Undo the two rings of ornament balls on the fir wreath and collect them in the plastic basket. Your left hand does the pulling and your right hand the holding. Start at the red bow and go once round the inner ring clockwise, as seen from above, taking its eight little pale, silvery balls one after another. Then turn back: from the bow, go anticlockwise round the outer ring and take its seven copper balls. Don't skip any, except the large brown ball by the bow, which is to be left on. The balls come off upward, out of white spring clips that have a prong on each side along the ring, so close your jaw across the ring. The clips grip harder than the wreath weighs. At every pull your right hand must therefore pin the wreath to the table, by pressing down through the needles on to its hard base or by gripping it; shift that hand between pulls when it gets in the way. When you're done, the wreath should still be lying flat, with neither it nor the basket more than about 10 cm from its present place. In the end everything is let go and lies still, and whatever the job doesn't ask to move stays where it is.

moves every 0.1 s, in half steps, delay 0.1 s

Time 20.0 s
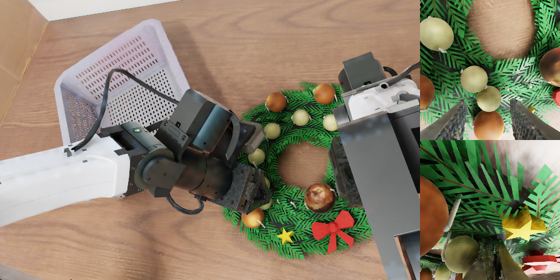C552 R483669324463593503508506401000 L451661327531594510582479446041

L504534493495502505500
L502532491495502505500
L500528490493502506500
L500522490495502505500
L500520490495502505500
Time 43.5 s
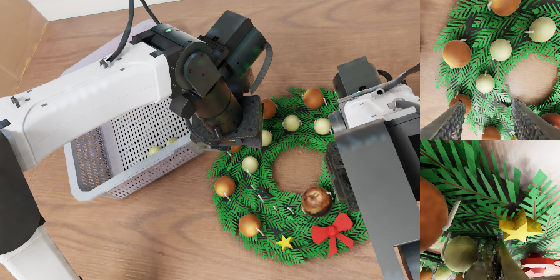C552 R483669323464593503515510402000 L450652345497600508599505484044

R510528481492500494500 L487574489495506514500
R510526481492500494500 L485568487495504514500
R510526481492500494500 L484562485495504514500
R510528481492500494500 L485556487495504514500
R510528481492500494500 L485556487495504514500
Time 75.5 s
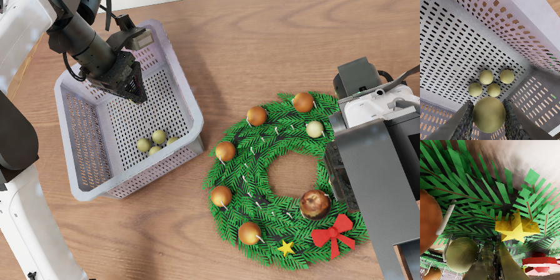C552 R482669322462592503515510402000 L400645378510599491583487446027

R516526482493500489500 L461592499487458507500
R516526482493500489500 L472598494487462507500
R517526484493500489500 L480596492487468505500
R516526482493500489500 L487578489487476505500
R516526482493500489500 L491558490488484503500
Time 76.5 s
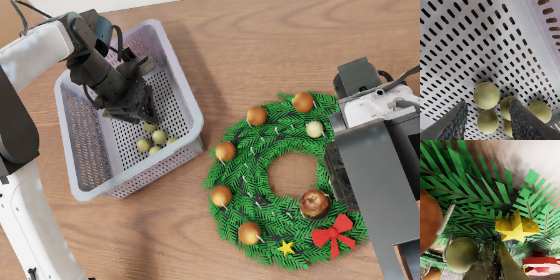C552 R482669322462592503515510402000 L395665379510599492594488467040

R517526484493500489500 L494482493493494504500
R516526482493500489500 L493462496495494503500
R516526482493500489500 L494464510
R517526484493500489500 L494474518505494503500
R516526482493500489500 L495482514504494501500
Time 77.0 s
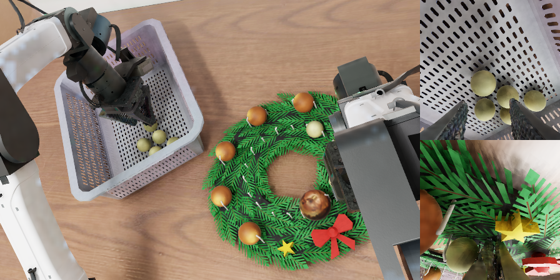C552 R482669322462592503515510402000 L395662377509599487594487468040

R516526482493500489500 L495484512504494501500
R516526482493500489500 L495484512502496501500
R516526482493500489500 L495484512503496503500
R516526482493500489500 L495488512504496501500
R516526482493500489500 L495496505
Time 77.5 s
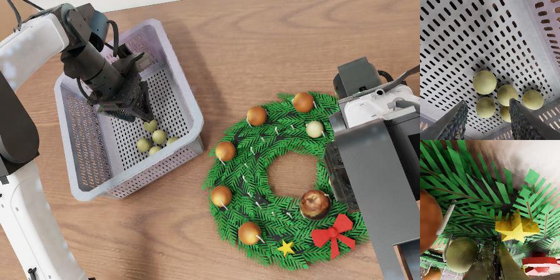C552 R482669322462592503515510402000 L394660378509599489594488468040

R517526484493500489500 L497498503
R516526482493500489500
R516526482493500489500
R517526484493500489500
R516526482493500489500
R516526482493500489500
R516526482493500489500
R516526482493500489500 L510480498500494500500
R516526482493500489500 L518460496499488502500
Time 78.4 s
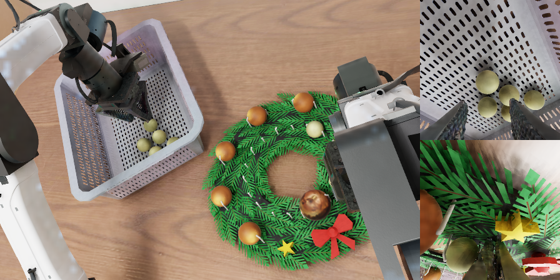C552 R482669322462592503515510402000 L394660378509599489595488470040

R516526482493500489500 L533440492499478502500
R516526482493500489500 L550430492500472502500
R517526484493500489500 L568430490500468502500
R516526482493500489500 L575436488500466502500
R516526482493500489500 L580448483499462502500
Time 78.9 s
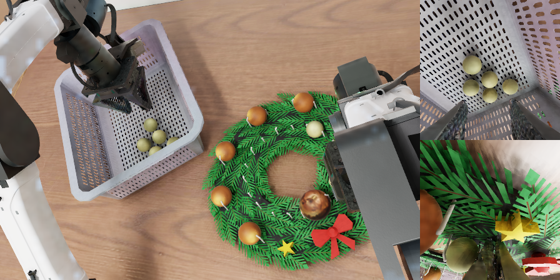C552 R482669322462592503515510402000 L402648376508599488598490486040

R516526482493500489500 L584456480496460501500
R516526482493500489500 L589462477496460501500
R516526482493500489500 L591468478496458499500
R516526482493500489500 L595472476496458499500
R516526482493500489500 L594476474496458499500
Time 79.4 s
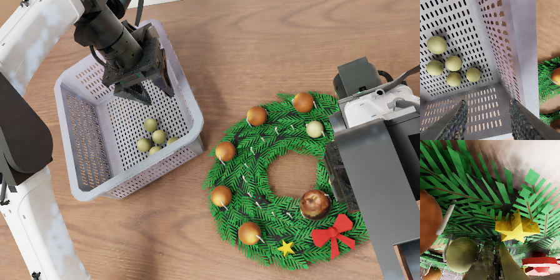C552 R482669322462592503515510402000 L416643373508599487600493506040

R516526482493500489500 L594482472496458499500
R516526482493500489500 L594486472494458499500
R516526482493500489500 L592492470494456499505
R516526482493500489500 L594498472494456499505
R516526482493500489500 L593510468490456500500
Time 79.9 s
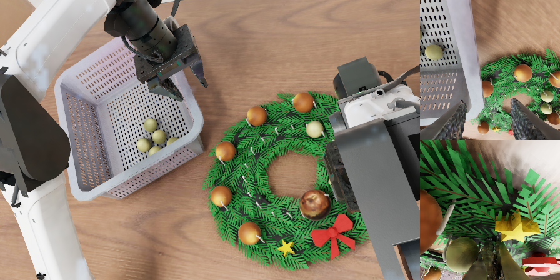C552 R482669322462592503515510402000 L434639369509599489596494528043

R516526482493500489500 L594516472490458500500
R517526484493500489500 L592528472488458501500
R516526482493500489500 L590542473484458504500
R516526482493500489500 L590554471484458504500
R516526482493500489500 L590558471485458506500
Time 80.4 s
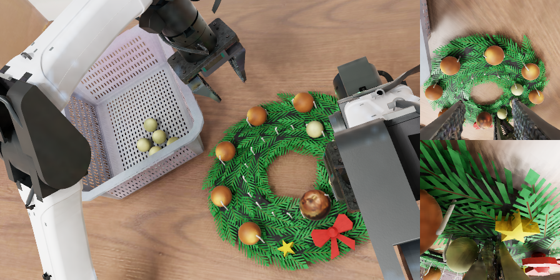C552 R482669322462592503515510402000 L452639364512599490586495550044

R516526482493500489500 L587562469485458506500
R516526482493500489500 L583564470485458506500
R516526482493500489500 L577574469485458506500
R516526482493500489500 L573580470485458506500
R517526484493500489500 L559586470485464506500
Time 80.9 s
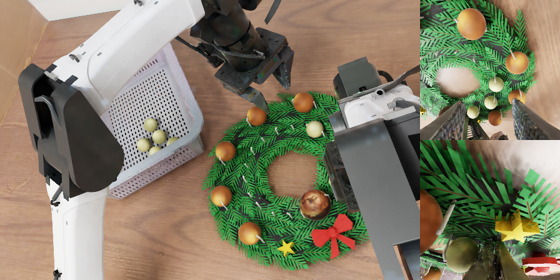C552 R482669322462592503515510402000 L469647359513599490571498571044

R516526482493500489500 L545586471485472506500
R516526482493500489500 L528584471485480506500
R517526484493500489500 L509576469483488508500
R516526482493500489500 L501578469484492510500
R516526482493500489500 L501576469486496510500
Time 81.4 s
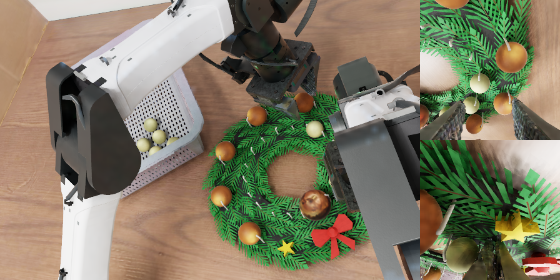C552 R482669322462592503515510402000 L476654359516598491561497579044

R517526484493500489500 L501576469486500510500
R516526482493500489500 L498574467486502510500
R517526484493500489500 L497568470486502510500
R516526482493500489500 L497566470486502510500
R516526482493500489500 L497566470486502510500
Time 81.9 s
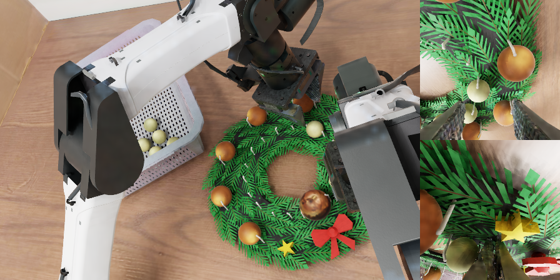C552 R482669322462592503515510402000 L477658359516598491560497580044

R516526482493500489500 L498570467487502507500
R516526482493500489500 L497570468486502510500
R516526482493500489500 L494562466486502510500
R516526482493500489500 L495552468488502509500
R516526482493500489500 L495550470487502507500
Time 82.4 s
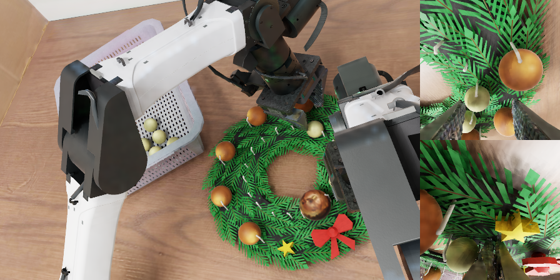C552 R482669322462592503515510402000 L477661358516598491560498580044

R516526482493500489500 L495548470487502507500
R516526482493500489500 L495546470487502507500
R516526482493500489500 L495546470487502507500
R516526482493500489500 L496540476489502507500
R516526482493500489500 L498528484493502504500
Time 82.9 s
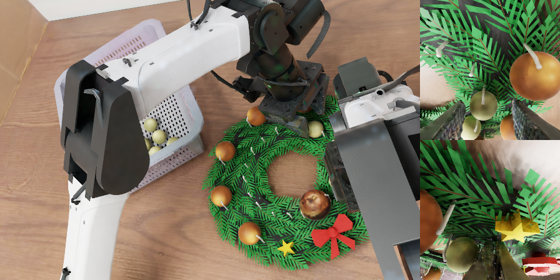C552 R482669322462592503515510402000 L477666355513598487560503580044

R516526482493500489500 L499512494
R516526482493500489500
R516526482493500489500
R516526482493500489500
R516526482493500489500
R516526482491500490500 L504498499
R516526482493500489500 L508496498
R517526484493500489500 L508496498500500500495
R516526482493500489500 L506494501500500500495
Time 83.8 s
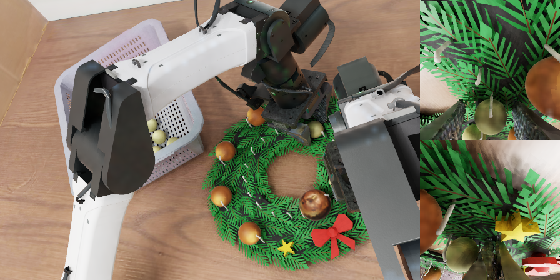C552 R482669322462592503515510402000 L477668354512598485561504579043

R517526484493500489500 L507494504502500500490
R516526482493500489500 L508492506502498500490
R516526482493500489500 L508490506501500498490
R516526482493500489500 L505488505502500500490
R516526482493500489500 L507482504502500500490
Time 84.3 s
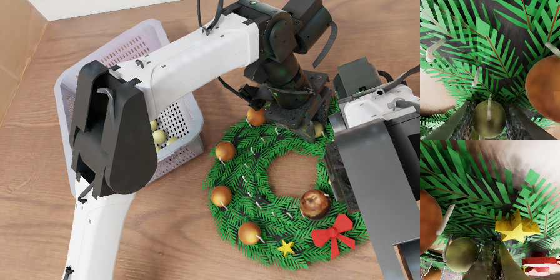C552 R482669322462592503515510402000 L477668354512598485561505579028

R516526482493500489500 L510474506502500500490
R516526482493500489500 L512460505503500497495
R516526482493500489500 L512446507505500497495
R516526482491500490500 L512428507505500495495
R516526482493500489500 L506418509507500494505
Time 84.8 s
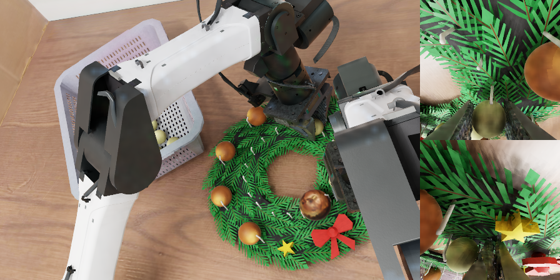C552 R482669322462592503515510402000 L478663353511598482561507579028

R517526484493500489500 L503438512507498494500
R516526482493500489500 L501456512507498496500
R516526482493500489500 L501466512507498496500
R516526482493500489500 L501470512507498496500
R516526482493500489500 L500472510507498496500
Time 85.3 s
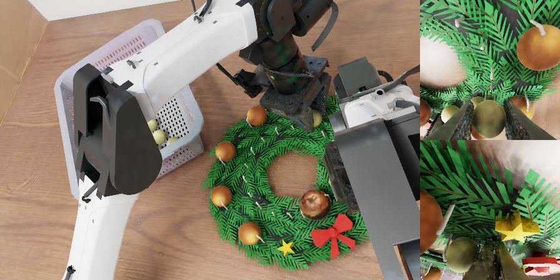C552 R482669322462592503515510402000 L479658353511598482561507579028

R516526482493500489500 L500474510507500496500
R516526482493500489500 L500474510507500496500
R516526482493500489500 L500474510507500496500
R516526482493500489500 L500476508505500497500
R517526484493500489500 L500482508
R517526484493500489500 L497492505
R517526484493500489500 L496502501
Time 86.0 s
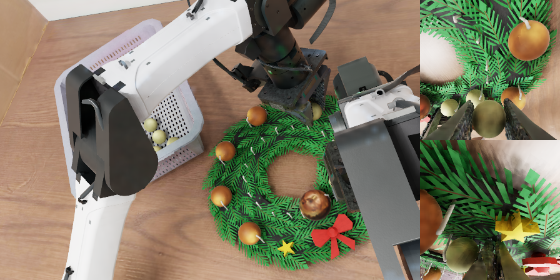C552 R482669322462592503515510402000 L479655354513598485561504579028

R516526482493500489500 L496504499
R516526482493500489500 L498504499
R516526482493500489500 L498504499
R516526482493500489500 L498504499
R516526482493500489500
R516526482493500489500
R516526482493500489500
R516526482493500489500
R516526482493500489500
R507510494493500489500 L484492504500498500500
R496492507493500489500 L467480510500496500500
R496472509493500489500 L447468519500492502500
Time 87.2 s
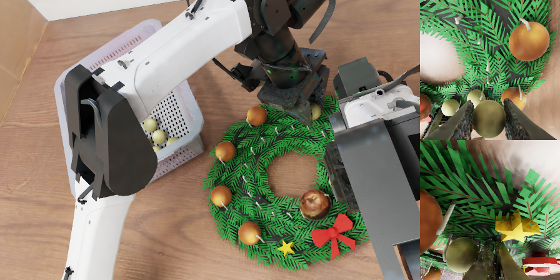C552 R482669322463593503516509402000 L478654354513598485561504579028

R496454511499500494500 L430460527500488502500
R496430517 L423462529501486504500
R492408527511502504500 L422466527501488504500
R489408531521498501500 L422472525499488506500
R487418534531494499500 L422476525499488506500
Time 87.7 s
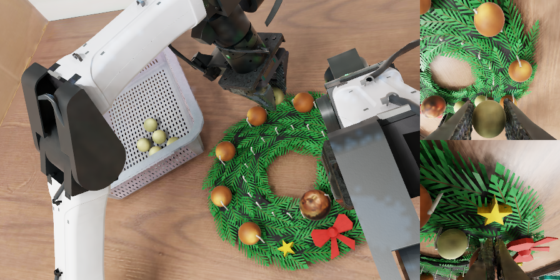C552 R483664320469595495517500401000 L465646360513598488553504585028

R483432525535486492500 L420480525499488504500
R481438515540480486500 L420482525499488504500
R479444505541476484500 L417484524499490504500
R481452498541476480500 L418486526499490504500
R480460494540476478500 L417490524499490504500
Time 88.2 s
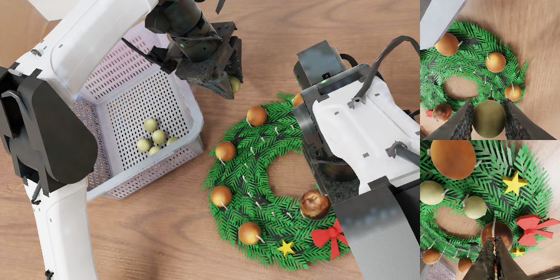C552 R480655321477597511527517405000 L449640367513599489544504590028

R480466492540476476500 L417494524499490504500
R480470492539476474500 L417498524499490504500
R480472492539476472500 L417500524499490506500
R482474494536476471500 L417506524499490506500
R482476494536478471500 L417512522499490504500
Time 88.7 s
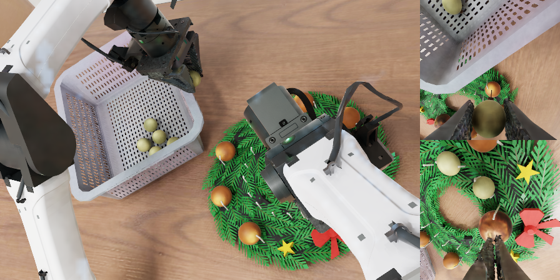C552 R475654318489595529547531417000 L432638374512599491535504594028

R483478496538480470500 L417518522499490504500
R483480496538480468500 L419524523499488504500
R485480495537480467500 L424534526501490504500
R487480497537480467500 L428546525501490504500
R487484499535482467500 L435562520499490504500
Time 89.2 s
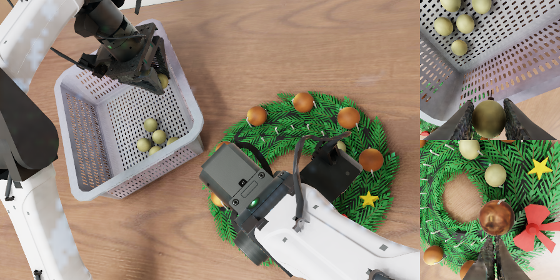C552 R470655315502588547567533433000 L416641379511599493525504597028

R487488499535484465500 L440572514497490503500
R488494501532484464500 L453584509495488503500
R491502498532484460500 L460594505495488503500
R496506501527488465500 L473604498493490504500
R499504504522490472500 L481604490489490505500
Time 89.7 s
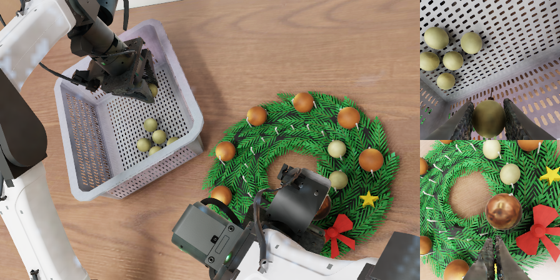C552 R466658313514576563582527449000 L406652384510599499518499598028

R501498506516494482500 L489590486486492503500
R499492506512496489500 L490580486486492503500
R497488505509498496500 L493572487488494503500
R495488503506498499500 L493562487488494503514
R494490501 L492554485488496501512
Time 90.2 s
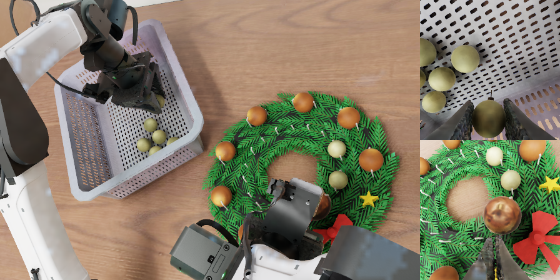C552 R467659313520569569586522453000 L404661384509600499516499599032

R494490501 L493538487488496501507
R492490502 L493526487488496501500
R494490501 L493518489490496500500
R494492501 L495512495492496502500
R495492503 L496506499494496501500
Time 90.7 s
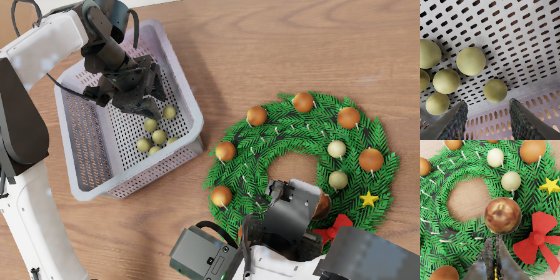C552 R467659313520569570586522454000 L404662383509600496515502599040

R495492503 L497500503
R497492503 L497496507
R495492503 L497494507
R497492503 L498496509
R497492503 L497502507
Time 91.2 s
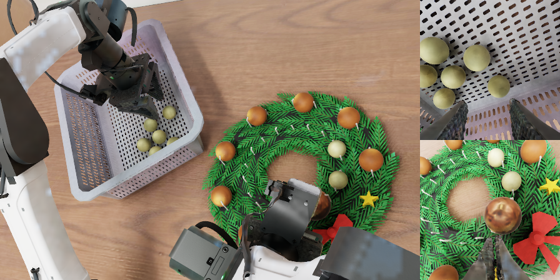C552 R467659313520569570586522454000 L404660382509599495515504599040

R497494503 L498504509
R496496501 L497506507
L497506507
R496498501 L497506507
R496498501 L497508505
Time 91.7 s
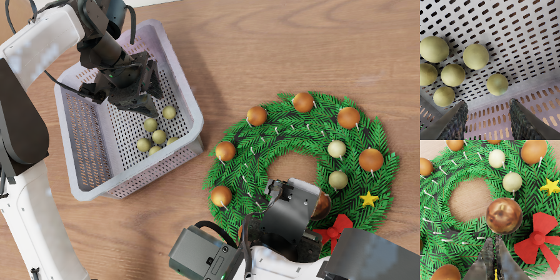C552 R467658313519569570586522455000 L404659383509600496515503599040

L496512501
L498514499
L498514499
L500512498
L500504498
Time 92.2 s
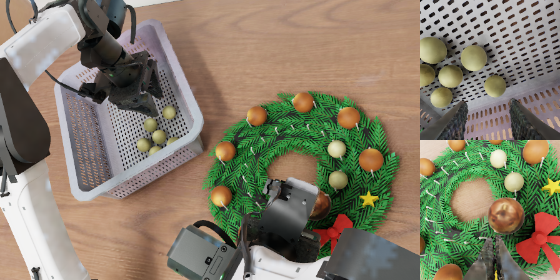C552 R466658313519568570586523455000 L404660383509600495514504599040

hold
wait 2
L502480500500506500500
L503458497502512500500
L516436498506520499500
L527422494508530498500
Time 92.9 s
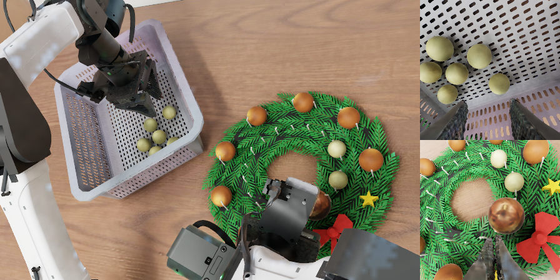C552 R466658313519568570586523455000 L404656382508599492516507599040

L545416489512534497500
L562412485516538496500
R502514500 L578416475518540496500
R502528500 L582420472517540494500
R502542500 L582434466515540494500
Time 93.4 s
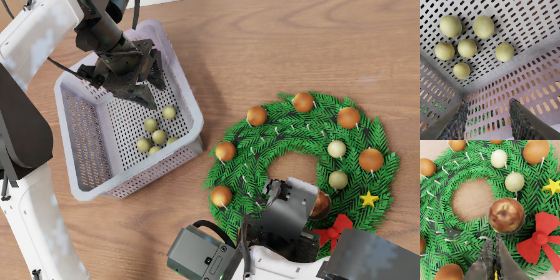C552 R466658314518568571586524455000 L412647378507599492532506595040

R513556493497500495500 L583448462513538495500
R520558487494500491500 L586458457513538495500
R523554486494500491500 L585468451509538496500
R520548487494500491500 L584476447509538496500
R520546487494500491500 L583482450509538496500
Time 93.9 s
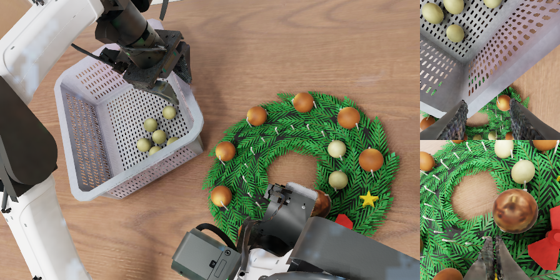C552 R464663315516568572585527455000 L428641371507600495553501585040

R519544485494500493500 L583486450509538496500
R521544483496500493500 L581488450509536496500
R522542480496500493500 L581492450509536496505
R522540480494500493500 L578492449509536496505
R523534482494500493500 L579496451510536498500
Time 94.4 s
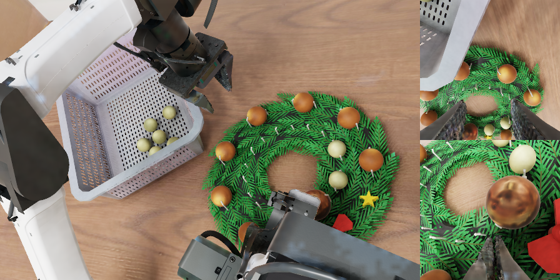C552 R464668314516568572586526456000 L445642363508600496570498572043

R521532485496500493500 L576498449510536498500
R521532483494500493500 L575504451510536498500
R521532483494500493500 L573512452508538498500
R521532483492500494500 L573520452506538499500
R520532481492500494500 L572530450504538501500
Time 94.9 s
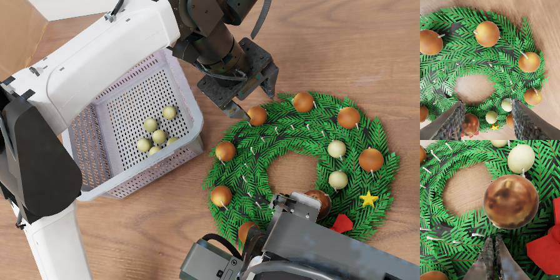C552 R464668314517566573585527456000 L461643355509600500583492555044

R520532481490498494500 L573542452503538503500
R520532481490498494500 L571548454503536503500
R518530481488498493500 L573548460505536503500
R514528482488498495500 L574544464506538501500
R507522486489498496500 L552528475506528499500
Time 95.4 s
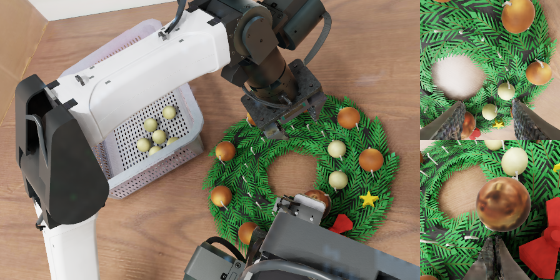C552 R466669314519565574585526455000 L475651346508600500593493536044

R507522486489498498500 L543530482506524499500
R505522486489498498500 L538532487505518497500
R505522486489496498500 L538542485504518499500
R505522486489496498500 L524532482502516501500
R507522486489496496500 L515532486500512502500
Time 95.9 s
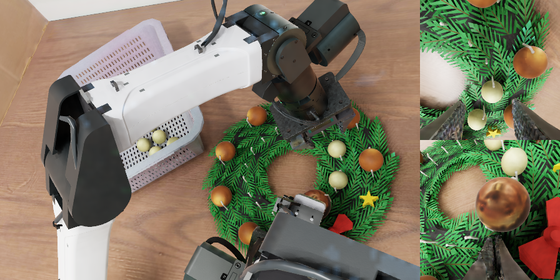C552 R466669314519565574585527455000 L483658344509600501596491526044

R507522486489498496500 L512528491502510500500
R507522486489498496500 L508534490500508500500
R505522486489496498500 L503536485499508502500
R505522486489496498500 L498536482497508505500
R507522486489496496500 L498536482497508505500
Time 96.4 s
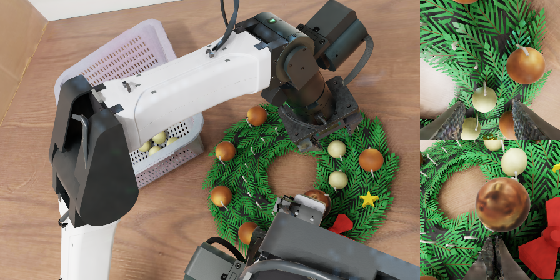C552 R466669314519564574585527455000 L485661345510599503596489525044

R507522486489496496500 L500536482497508505500
R507522486489496496500 L500536482497508505500
R507522486489496496500 L500536482499508504500
R507522486489498496500 L498530482499508504500
R507522486489498496500 L497524480497508505500
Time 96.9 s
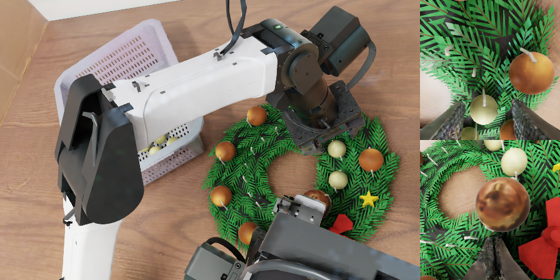C552 R466669314519564574585527455000 L485664345510599503596490525044

R505522486489496498500 L497520480497508505500
R505522486489496498500 L497518480499508502500
R507522486489496496500 L497518480499508502500
R507522486487496497500 L497516480499508502500
R507522486487496497500 L501508485499506502500
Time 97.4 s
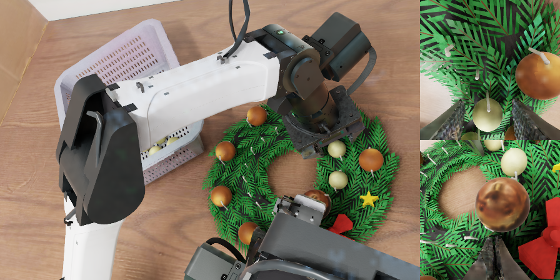C552 R466669314519564574585527455000 L484667344508600502597491523044

R507522486489496496500 L503502493
R505522486489496498500
R507522486489496498500
R507522486487496497500
R507522486487496497500
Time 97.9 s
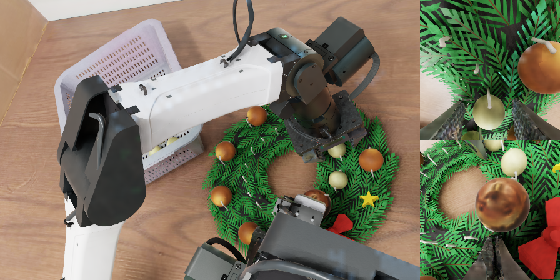C552 R466669314519564574585527455000 L485667343508600502597491521044

R505522486487496497500
R505524486487496499500 L500502498500500500495
R505524485489496498500 L501502496500500500495
R505528485487496499500 L501502498500500500490
R508530482487496497500 L501502498500500500490
R508530482487496497500 L502500500500500500490
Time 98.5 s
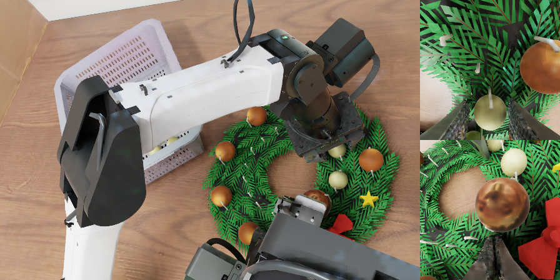C552 R466669314519564575585527455000 L485667342508600501597492521034

R508530482487496497500 L502500500500500500490
R506530482487496497500 L504492501500500500490
R506530482485496497500 L507484503500500500490
R506530482485496497500 L509468504500500498495
R506530482485496497500 L510456506501500498495
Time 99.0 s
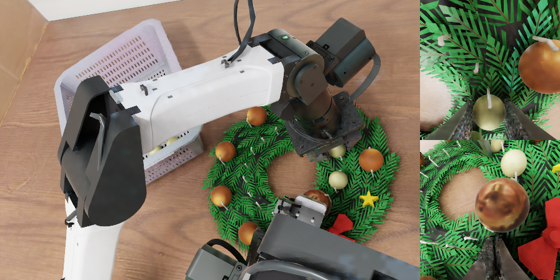C552 R466669314519563575585527455000 L485667342507600501597493521028

R504530483485496497500 L512456507503500495495
R504530483485496497500 L516452508503500493505
R504530483485496497500 L518450508502500491500
R504528483485496499500 L519446512504500491500
R504528483485496499500 L519450510506500490500
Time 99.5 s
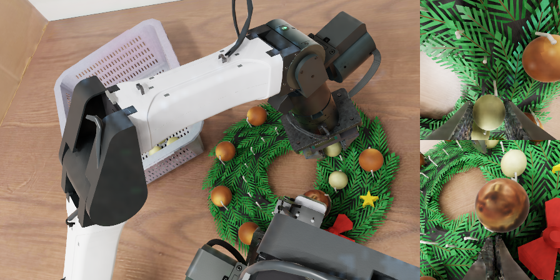C552 R466669314519563575585527455000 L484664342504600500598496521028

R504530483485496497500 L516450508504498491500
R504530483485496497500 L512450507504498491500
R504528483485496499500 L514446509506500490500
R504528483485496499500 L514450509506500490500
R504530483485496497500 L516450508505500488500
